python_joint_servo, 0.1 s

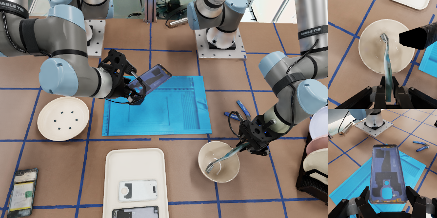R joints 96 -74 94 -85 -58 -132, 451 -51 212, -41 50 -76, 76 65 1, 76. L joints -77 -112 -103 -53 75 78, 625 319 108, 10 -22 -97, -91 -42 0, 16. Camera 853 -12 814, -48 7 -88, 4 100 7
right.servo_j([1.682, -1.296, 1.641, -1.490, -1.013, -2.295])
right.gripper.move(0.076)
left.servo_j([-1.336, -1.947, -1.791, -0.922, 1.318, 1.361])
left.gripper.move(0.016)

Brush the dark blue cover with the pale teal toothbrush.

right.gripper.move(0.036)
left.servo_j([-1.332, -1.852, -1.717, -1.124, 1.286, 1.333])
left.gripper.move(0.000)
